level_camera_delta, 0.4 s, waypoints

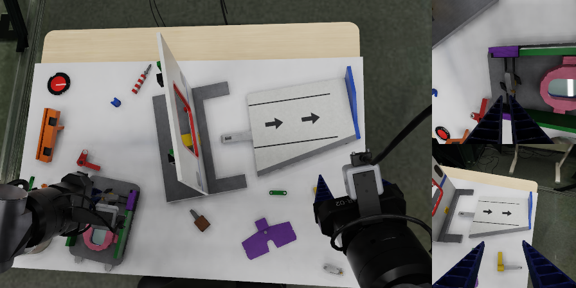R 119 655 85, -17 67 73, 97 0 23, 60. L -362 804 68, 17 96 24, -24 28 -93, 13. Camera 856, -13 97 21, 99 13 0

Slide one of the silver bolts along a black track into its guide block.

R500500500500500500501 L496499486520503485504
